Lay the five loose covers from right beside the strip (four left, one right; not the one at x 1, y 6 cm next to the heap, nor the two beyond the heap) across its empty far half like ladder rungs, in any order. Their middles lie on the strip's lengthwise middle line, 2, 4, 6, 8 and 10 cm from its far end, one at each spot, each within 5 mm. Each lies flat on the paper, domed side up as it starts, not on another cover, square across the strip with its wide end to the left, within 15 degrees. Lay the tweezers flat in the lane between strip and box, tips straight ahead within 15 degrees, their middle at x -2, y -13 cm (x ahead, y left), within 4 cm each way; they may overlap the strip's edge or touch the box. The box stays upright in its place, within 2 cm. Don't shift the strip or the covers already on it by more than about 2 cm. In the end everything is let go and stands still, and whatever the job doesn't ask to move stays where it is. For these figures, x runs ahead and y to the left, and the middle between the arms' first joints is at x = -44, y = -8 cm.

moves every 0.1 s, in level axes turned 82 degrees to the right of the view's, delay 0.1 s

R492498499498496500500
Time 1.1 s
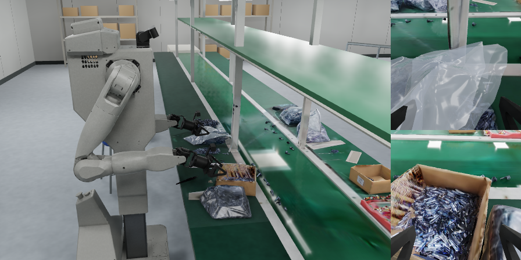C566 R579652324500539592600499500089e574639165 L452648326499535594600501501089e458640167

R486496498497494499500 L500504498
R473495497491479497500 L500504498
R465493497486466496500 L500504498
R463494498481455491460e616493550 L500503499
R461494498479447487460e639482577
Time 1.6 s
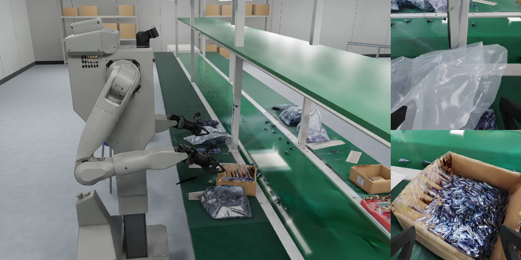C566 R568653322480549585597500523082e585639168 L452648326499535594600501501089e458640167

R455496496477438483460e657466604
R451499493474428479473e668447634
R454502491473420472489e670428662
R456505489473411465500e662413688
R460508487475403457500e645403706
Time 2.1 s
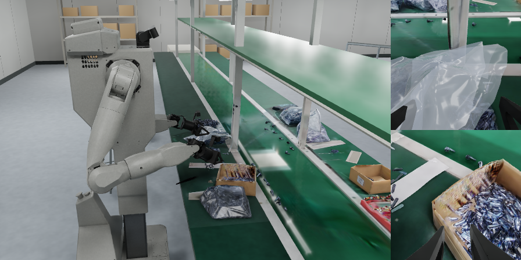C566 R554651324453558566580498559027e610637185 L452648326499535594600501501089e458640167

R465511484476395449500e622398720
R471516483481386441500e596397726
R476520481485378434500e570398731
R480525480491369427500e547399733
R483528480498359420500e525400735
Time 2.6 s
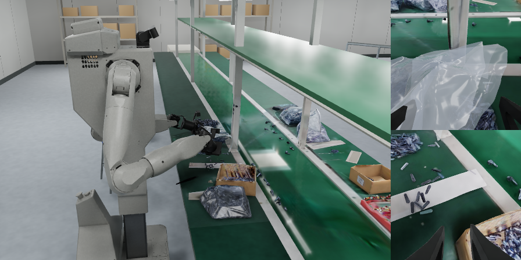C566 R537648324437563545554493584027e628631209 L452648326499535594600501501089e458640167

R484532481507349415500e506400734
R486536482516340410500e489401732
R486540483527330406500e475401728
R485544485538320403500e463402724
R483548486550311402500e453403717
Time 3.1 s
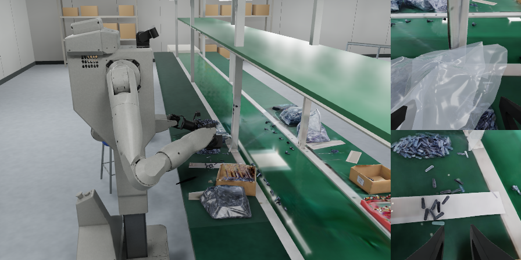C566 R525645323431567529526485595027e635624228 L452648326499535594600501501089e458640167

R481551488562301402500e444405710
R478555490574292405500e437409701
R474559491587282407500e431412693
R469564493599273413500e425415685
R463568494611264419500e420407684
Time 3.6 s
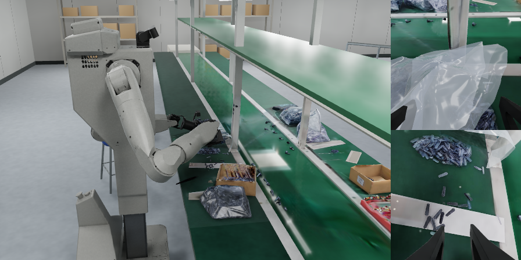C566 R515644322430569518499474597027e638615245 L452648326499535594600501501089e458640167

R455574495621255428500e409376699
R447579496632247437500e394359704
R441588497639239445500e379358702
R434597498646232454500e365366696
R438605499644236456500e362383682
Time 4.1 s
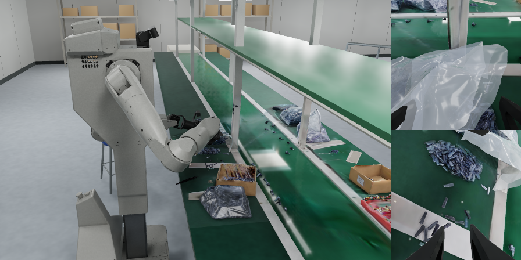C566 R507644321430570510475462589027e639606260 L452648326499535594600501501089e458640167

R442612500643240457500e359396670
R449612500640245456500e360405659
R457611501638252456500e362413647
R466611502636258456500e365421636
R473609502633265456500e369431624
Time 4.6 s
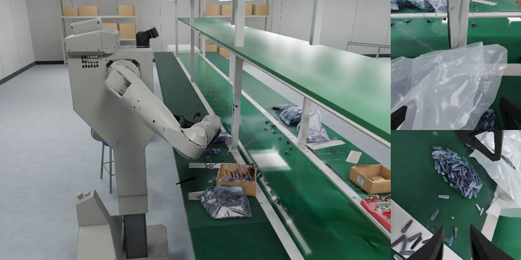C566 R498646321428570505455448573027e636595274 L452648326499535594600501501089e458640167

R480607503629273455500e373440612
R487605503625281455500e377450600
R493602503620291455500e383460588
R498598503613303455500e389471576
R503592503605318456500e398483563
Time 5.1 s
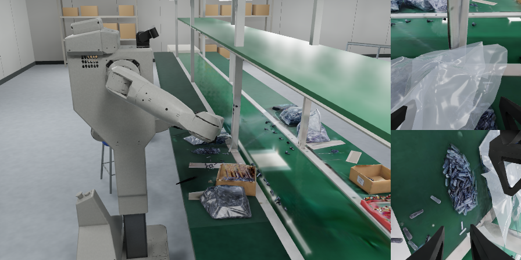C566 R491650321432573496429434524027e628583289 L452648326499535594600501501089e458640167

R507584502594339457500e409494549
R511577500582360460500e422503537
R514571500571379462500e433506529
R517567498561395464500e443509522
R518558500553411467500e451509518
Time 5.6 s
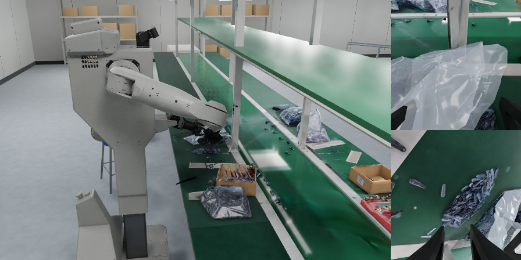C566 R487658323448585491436454439027e615576300 L452648326499535594600501501089e458640167

R517548503544426471500e459508514
R516540504537440474500e466507511
R515533505529453477500e472506509
R512524505522465482500e478505507
R508516504515477487500e485504504
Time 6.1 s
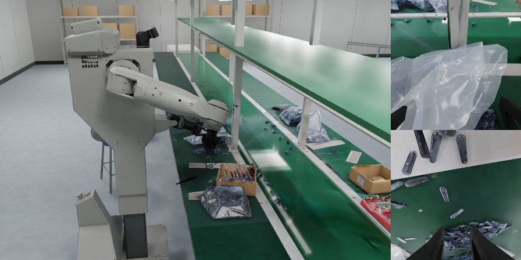C566 R490668322468595498476490403027e607578303 L452648326499535594600501501089e458640167

R504508501507489493500
R500502498501497498500
R499500497
hold
R500500498
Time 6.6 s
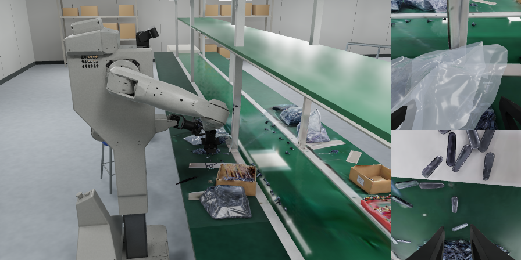C566 R491671323477597504491502400027e603578304 L452648326499535594600501501089e458640167

R500501498
R499500499
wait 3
R500505500
R499510501500501500500
R499514501e499518493
R498517499e499521491
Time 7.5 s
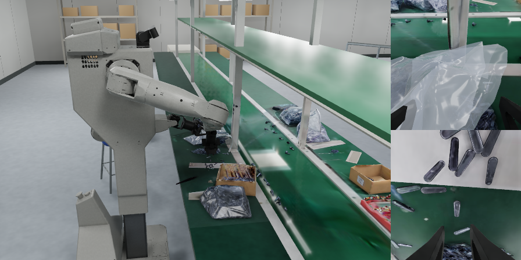C566 R492673324477597504490502401027e603580304 L452648326499535594600501501089e458640167

R498517495
R500515497
R499509499
R498506500
R498504500e500508496
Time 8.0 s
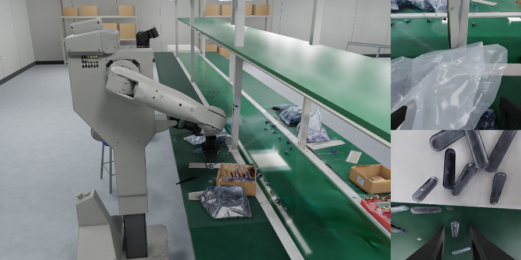C566 R492680323478597503489501401027e602586301 L452648326499535594600501501089e458640167

R498504500e500508496
R499506497
R500506498
R501506498
R501505498
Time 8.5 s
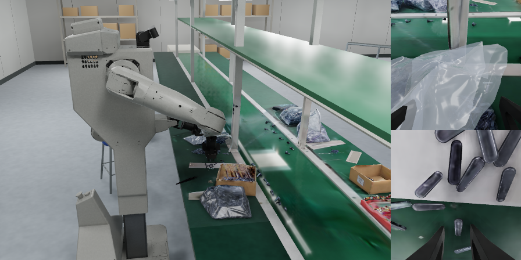C566 R491680324477597504490502401027e602587301 L452648326499535594600501501089e458640167

R501505497
R501506497
R501505497
R501505497
R501505497
R501505497
R501505497
R501505497
R501505497
R501505497
R501505497
R501504497499501500494
R501502497499501500494
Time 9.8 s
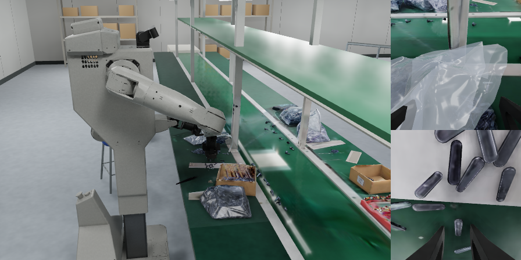C566 R491680324477597504490501401027e602587301 L452648326499535594600501501089e458640167

R501502498500500500489
R501502498500500500489
R501497497500500500490
R501491497500500500494
R500492498
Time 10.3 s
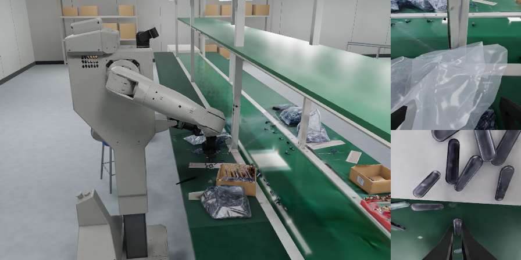C566 R490680324477597504489501401009e602588300 L452648326499535594600501501089e458640167

R499493500
R499495502
R499495502
R500497501500500500507
R500498501
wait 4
R501493502500502500500
R503487505500503500500
R507484513500516499500
